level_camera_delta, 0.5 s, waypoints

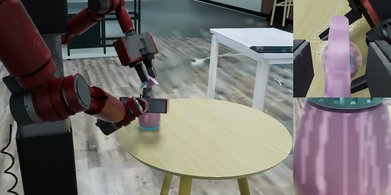R 7 458 1130, 14 34 93, 99 0 -15, 78. L 4 360 1137, 39 87 -31, -63 0 -78, 37. Camera 549, 0 36 93, 100 0 0

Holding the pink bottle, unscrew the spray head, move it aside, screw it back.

R500503504500500500499 L501505499500500500499
